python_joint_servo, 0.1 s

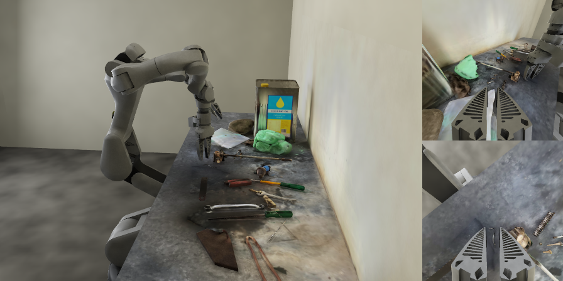R joints 42 -2 -120 -116 45 -40 42, 312 79 45, 1 0 -100, 59 81 1, 37. L joints 131 48 -63 -121 -40 25 -63, 359 368 172, 56 -59 -58, -73 -69 0, 26. Camera 546 -1764 811, -10 93 -34, 99 11 0
right.servo_j([0.735, -0.031, -2.097, -2.021, 0.789, -0.695, 0.727])
right.gripper.move(0.037)
left.servo_j([2.287, 0.833, -1.103, -2.109, -0.705, 0.431, -1.099])
left.gripper.move(0.026)

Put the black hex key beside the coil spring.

right.servo_j([0.718, -0.031, -2.120, -2.013, 0.775, -0.686, 0.717])
right.gripper.move(0.039)
